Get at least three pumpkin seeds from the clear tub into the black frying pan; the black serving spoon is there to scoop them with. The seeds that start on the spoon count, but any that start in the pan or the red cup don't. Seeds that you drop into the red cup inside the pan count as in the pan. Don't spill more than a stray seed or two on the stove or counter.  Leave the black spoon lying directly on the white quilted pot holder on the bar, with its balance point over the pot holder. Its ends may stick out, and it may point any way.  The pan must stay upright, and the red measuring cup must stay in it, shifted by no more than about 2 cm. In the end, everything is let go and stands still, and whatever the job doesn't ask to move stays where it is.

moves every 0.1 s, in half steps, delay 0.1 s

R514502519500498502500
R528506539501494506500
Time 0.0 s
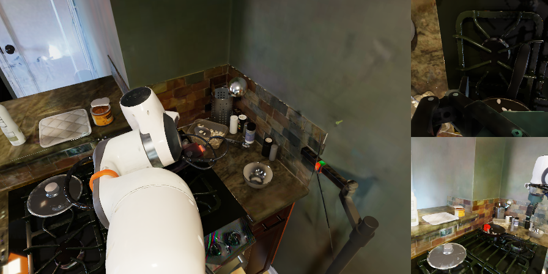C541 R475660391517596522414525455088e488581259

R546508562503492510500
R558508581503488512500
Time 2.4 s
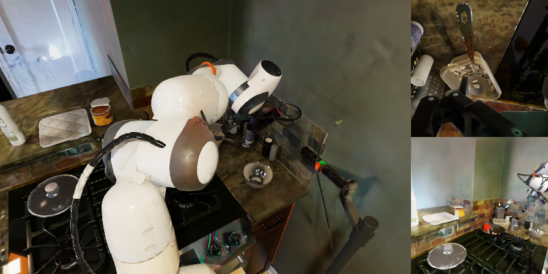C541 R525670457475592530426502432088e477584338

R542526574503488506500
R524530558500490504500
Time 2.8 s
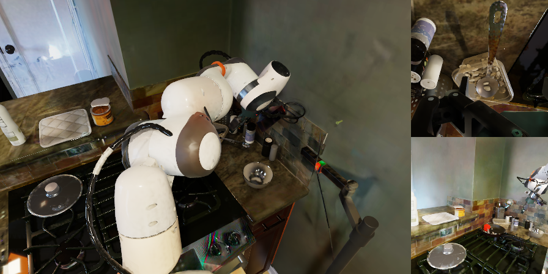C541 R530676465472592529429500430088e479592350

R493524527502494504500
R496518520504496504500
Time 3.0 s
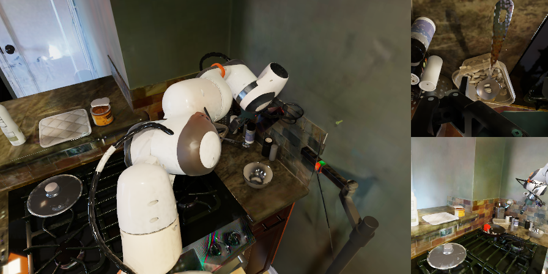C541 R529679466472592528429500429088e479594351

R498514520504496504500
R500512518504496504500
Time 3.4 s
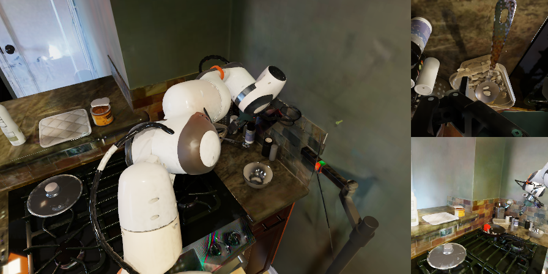C541 R528681466471592527430499429088e480595352

R502510520506498501500
R504506520506498501500
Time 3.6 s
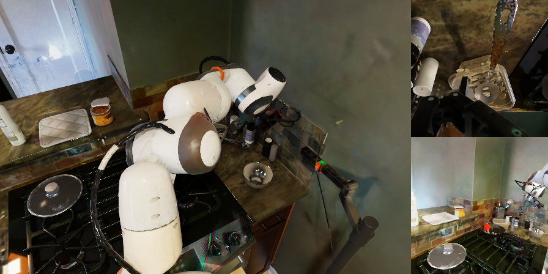C541 R528682467471592527430498429088e480595353

R504500520506498501500
R506496520506498501500
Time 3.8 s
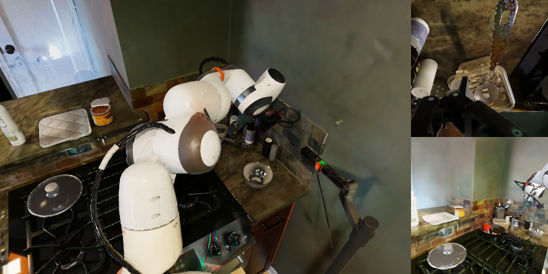C541 R528683467471592527430498429088e480596353

R506496518506498501500
R506496518506498501500
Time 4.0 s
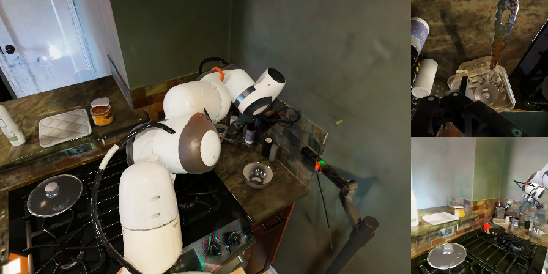C541 R528683467471592527430498429088e480596353

R506496516506498501500
R506496516506498501500
R506496516506498501500
R506496516506498501500
R506496516506498501500
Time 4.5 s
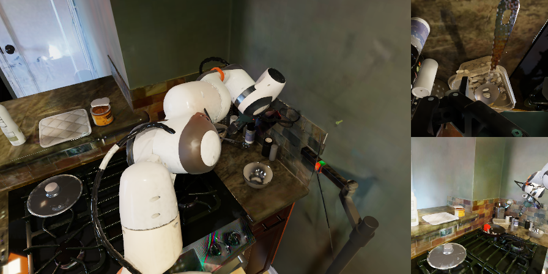C541 R528683467470592527430499429088e480596353

R505496514506498501500
R505498510
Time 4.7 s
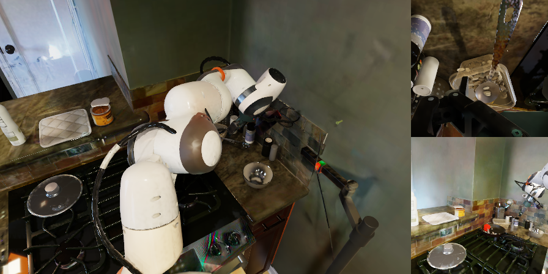C541 R528682468470591529430499428088e481596353

R503500506
R500500504
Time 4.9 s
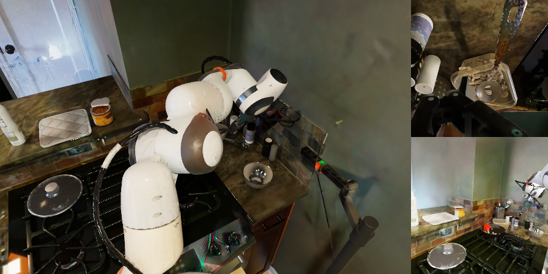C541 R529682468469591529430500428088e481596354

R498500504
hold
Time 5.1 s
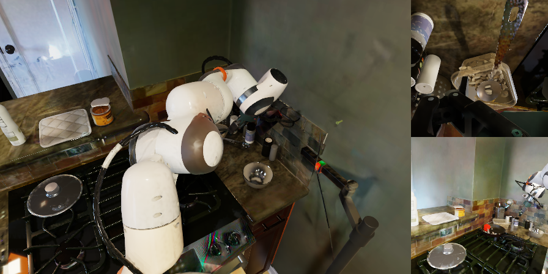C541 R528682469469591529431500428088e481596354

hold
hold
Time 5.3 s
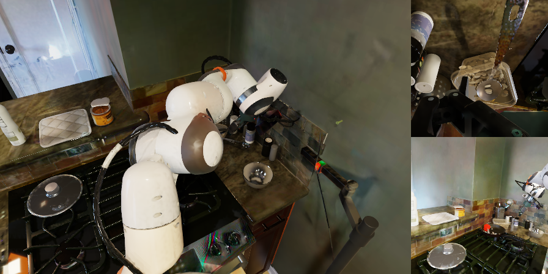C541 R528682469469591529431500428088e481596354

hold
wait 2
R496526500500502500460
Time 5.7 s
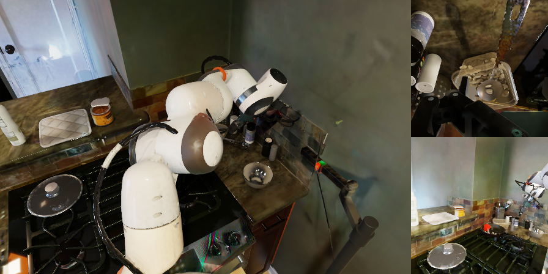C541 R529682469470591529431500428088e481596354

R490550501500504500460
R490548501500504500460
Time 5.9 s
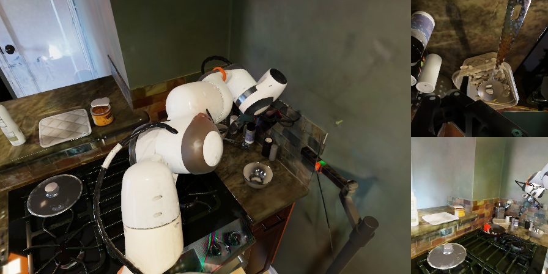C541 R528684470470591530430501429075e481597354

R488556499498504500468
R486552499498502500478
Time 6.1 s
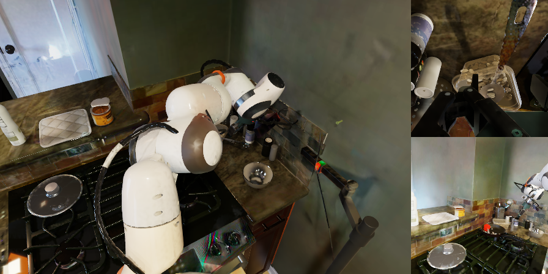C541 R527689470470591530429500429051e480598356

R486546501500502500488
R488538499
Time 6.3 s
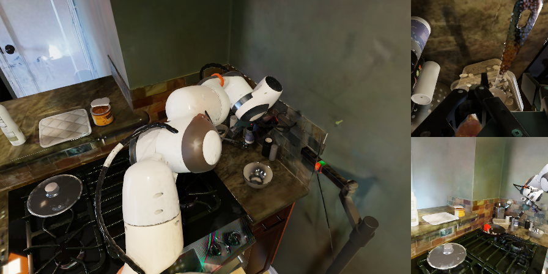C541 R527692471471591530429500429043e480599357

R488532499
R490526499
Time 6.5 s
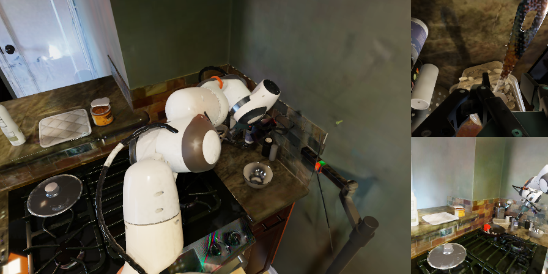C541 R526695472471591530429500430043e480601358

R490522499
R492520499
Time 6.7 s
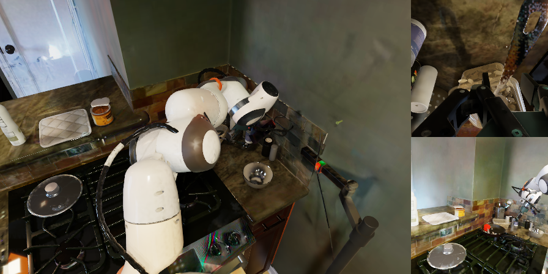C541 R525697472471591530429500430043e479601358

R492518499
R492518499
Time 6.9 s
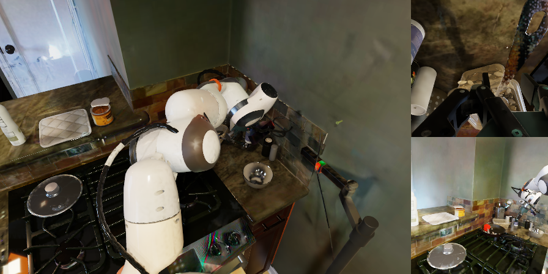C541 R525698473471591530429500430043e479602359

R492516499
R494512497500500500460
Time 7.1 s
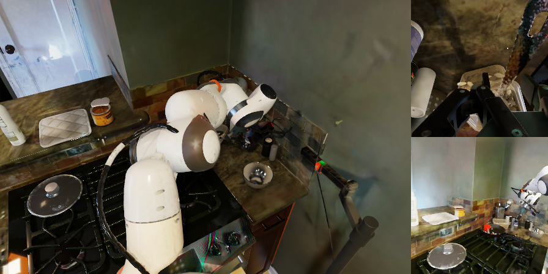C541 R524699473471591530429500430042e479602359

R496506496500500500460
R497502494500500500460
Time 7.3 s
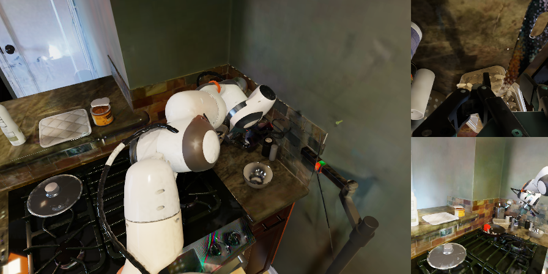C541 R524700473471591530429500430026e479602359

R497500494500500500469
R497500494500500500479
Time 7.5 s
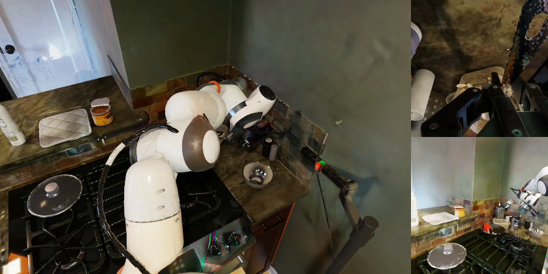C541 R524700473471591530429500430016e479602359

R497500494500500500484
R497500494500500500484
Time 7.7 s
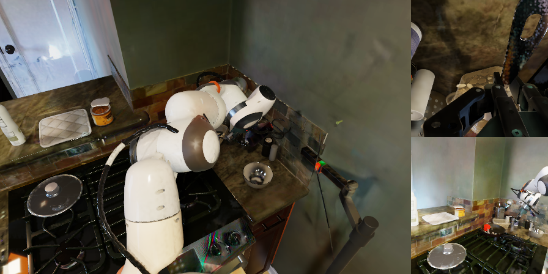C541 R524700473471591530429500430016e479602359

R497500494500500500484
R497500494
R497500494
R497500494
R497500494
R497500494
R497500494
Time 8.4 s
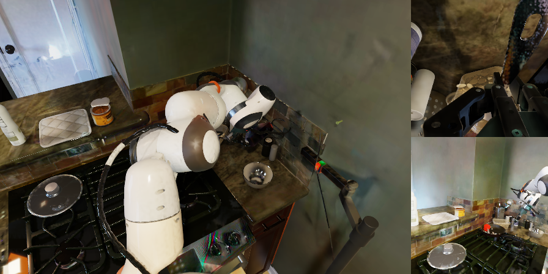C541 R524700473471591530429501430016e479602359

R497498494
R498498496
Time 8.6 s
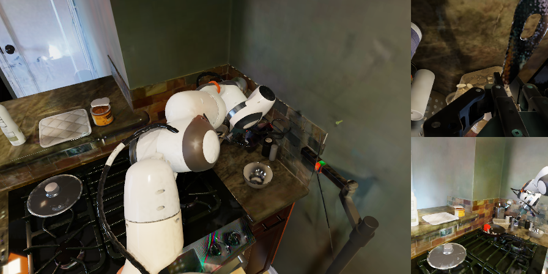C541 R524700473471591530429501430016e479602359

R498498496
R498478498
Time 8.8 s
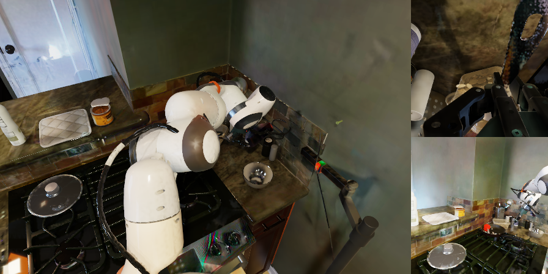C541 R524700472471591530429500430016e479602359

R500456498
R500420498
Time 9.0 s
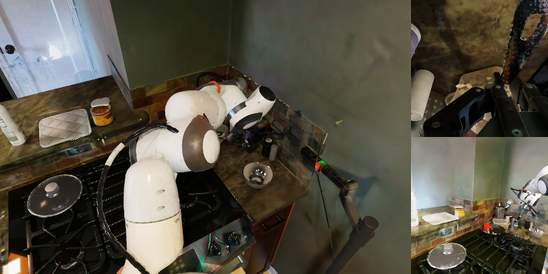C541 R524700473471591530428501430016e479601358

R498386496
R488366477
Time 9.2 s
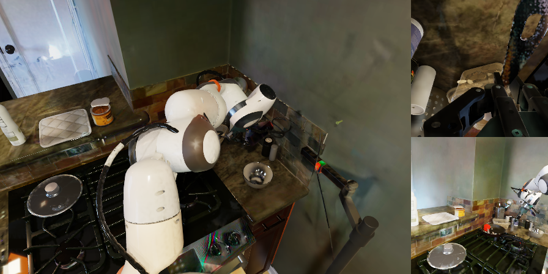C541 R525693473472590532429503429016e479599356

R476358458494498501490
R461388434490496501490
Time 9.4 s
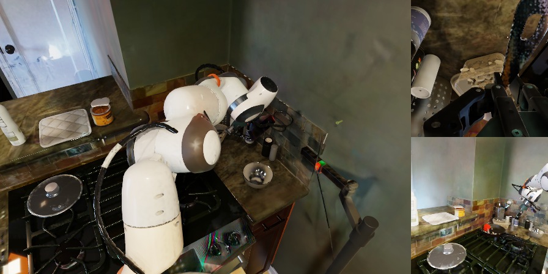C541 R524683472472590533430504429016e479595352

R449420415488496501490
R446452405488496501490
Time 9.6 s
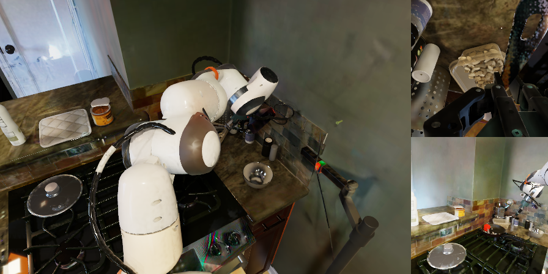C541 R522678469472591532431504427016e478591348

R444470399488498501490
R447474397490498499490
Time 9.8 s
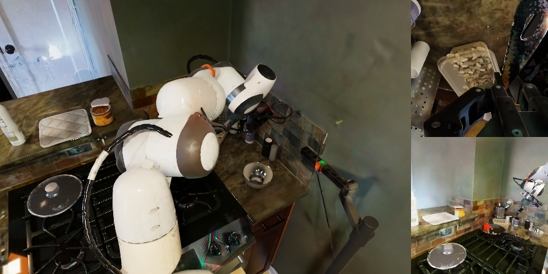C541 R516677461471592528434502425016e477586341

R452474402492500497490
R452472402494500497490
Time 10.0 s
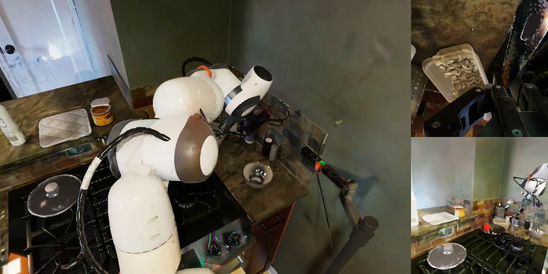C541 R512676454472592526435501424016e477582335

R452468402496500496490
R454468406496500496490
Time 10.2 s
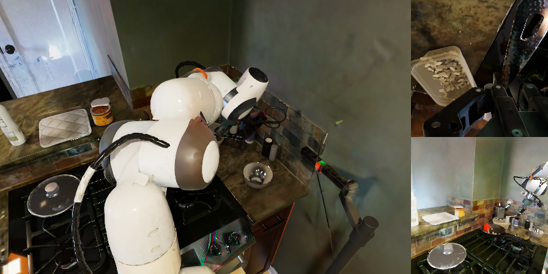C541 R508676448472593524437501423016e478579329

R456468406496500498490
R456466406498500498490
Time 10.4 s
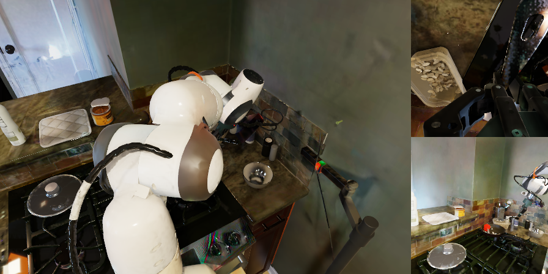C541 R505675441473594522438501421016e479576321

R461468409498502498490
R459466410498502498490
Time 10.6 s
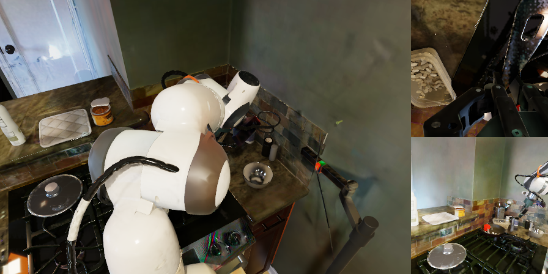C541 R501674435473594521440500420016e482574314

R459466412498502498490
R464466419498502496490
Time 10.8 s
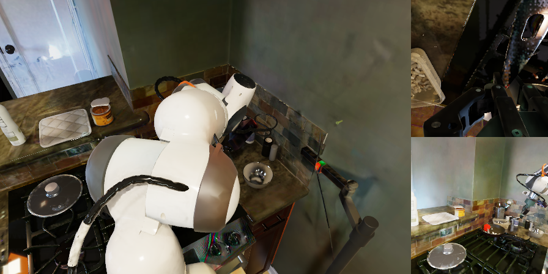C541 R497673429473594519442500419016e484573307

R476470438
R485472449500506498490
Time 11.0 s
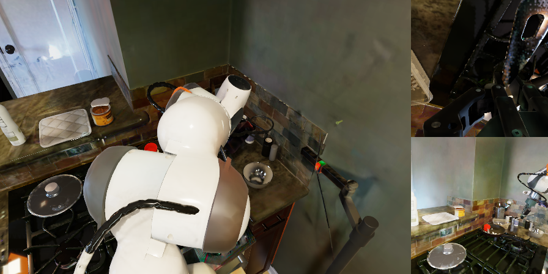C541 R493672424473594518443500418016e486572301

R496476458500508498490
R502480464500508496490
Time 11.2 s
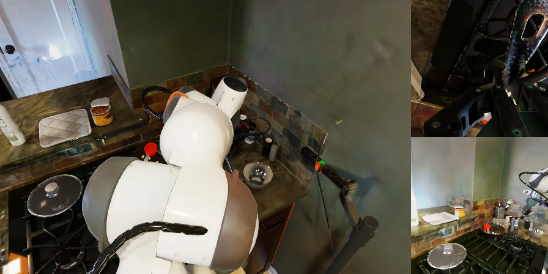C541 R491671422472594518444500417016e487572298

R507480469500510496490
R510480475500510496490
